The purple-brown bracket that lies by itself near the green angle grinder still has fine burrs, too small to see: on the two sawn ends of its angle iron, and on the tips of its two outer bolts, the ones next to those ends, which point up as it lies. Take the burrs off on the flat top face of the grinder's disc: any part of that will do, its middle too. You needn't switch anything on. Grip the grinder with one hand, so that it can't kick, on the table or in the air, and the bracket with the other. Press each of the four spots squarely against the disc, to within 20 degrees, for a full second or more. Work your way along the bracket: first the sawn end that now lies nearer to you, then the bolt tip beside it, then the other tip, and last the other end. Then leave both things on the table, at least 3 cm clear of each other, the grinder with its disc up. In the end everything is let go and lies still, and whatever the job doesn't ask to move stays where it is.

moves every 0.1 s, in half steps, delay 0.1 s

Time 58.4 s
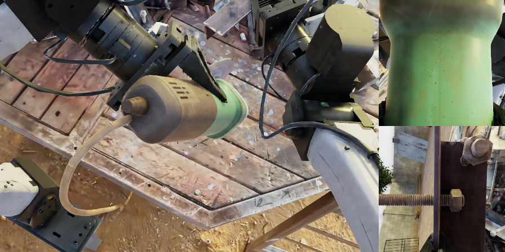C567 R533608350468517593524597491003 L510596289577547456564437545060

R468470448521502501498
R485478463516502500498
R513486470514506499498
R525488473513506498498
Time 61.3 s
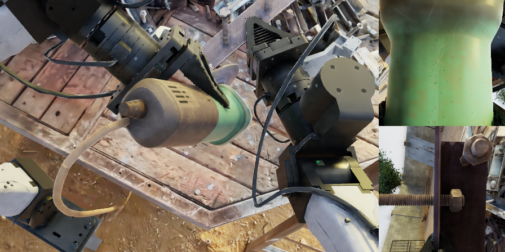C567 R529604335467509594523597499003 L510595287576545453564437544060

R514550539516490496498 L495454469483504497490
R510570534516486493498 L496446472482500499490
R507562527516486493498 L496450472484500500490
R504576521517486491498 L501446482486498501490
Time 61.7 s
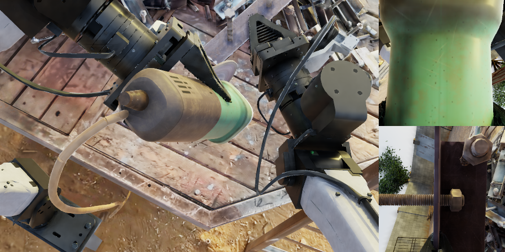C567 R532610340465504594523597504003 L510590287577544454563439549060

R496576511523486488498 L507448492484494504490
R493556508523486488498 L509458493485496505490
R481560496523490486498 L520462510487494506490
R472556485525492485498 L529466522488492509490
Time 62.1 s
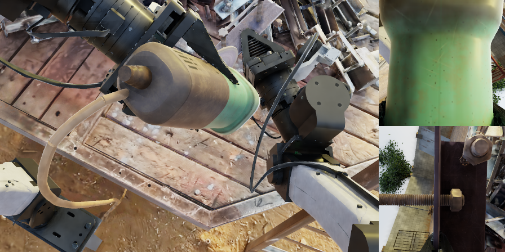C567 R531622342461502592524597507003 L510581287579543457561441554060

R454552472529496482498 L542470539488490512490
R438560463526498480498 L550470549492488509490
R426542456524502479498 L555482552491490507490
R429520455524508479498 L557492553490490508490
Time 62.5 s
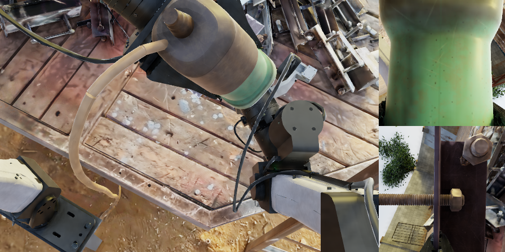C567 R523630337457498590528595515003 L516576294580545460560447560060

R461506472522512483498 L544498536492494505490
R467496473520518482498 L544502536492494505490
R466490471520520482498 L546504537493496503490
R478492475517520482498 L539496528
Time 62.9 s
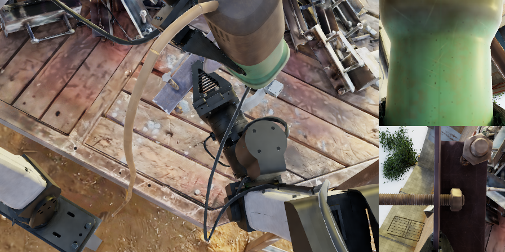C567 R512632332458496590534592520003 L522577302579548462559455567060

R466468471518516481498 L541508529493500500490
R468442472520518479498 L540518526490500501490
R483446478517518482498 L534512521491500499490
R485454479512518479498 L533516519491500499490
